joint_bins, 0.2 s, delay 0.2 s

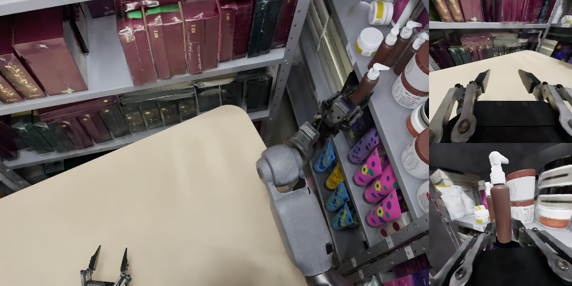R joints -43 75 21 98 18 -21 70, 590 -467 261, 56 -83 0, -83 -56 0, 34. L joints 122 -69 -33 -135 -12 -6 1, 317 192 114, 94 -23 -24, -24 -97 0, 64. Camera 109 -29 1181, 39 -5 -92, -14 -99 0

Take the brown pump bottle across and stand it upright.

102 117 117 154 132 135 108 0 98 146 127 130 110 152 146 184
